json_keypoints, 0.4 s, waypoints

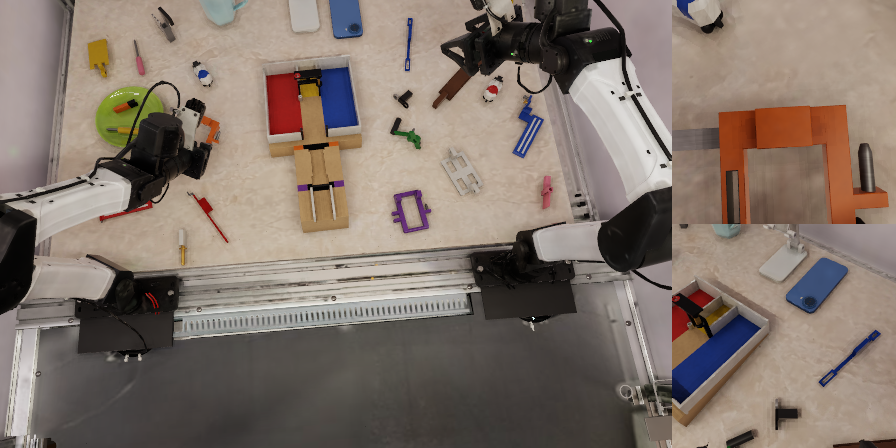R 364 -263 256, 59 55 -58, 65 -76 -6, 66. L 308 254 46, 66 -18 -73, -42 -89 -16, 54. Camera -143 -11 912, 28 -2 -96, -8 -100 0
{"right": {"points": [292.9, -330.0, 326.3, 336.1, -231.1, 258.7, 391.9, -295.9, 253.7]}, "left": {"points": [228.5, 275.7, 133.0, 292.4, 221.0, 39.8, 323.5, 286.7, 51.7]}}

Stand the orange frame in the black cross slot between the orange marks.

{"right": {"points": [298.8, -313.3, 335.8, 330.2, -208.9, 270.1, 389.9, -268.2, 259.1]}, "left": {"points": [240.8, 252.0, 156.0, 316.4, 194.3, 76.4, 344.0, 249.0, 87.3]}}
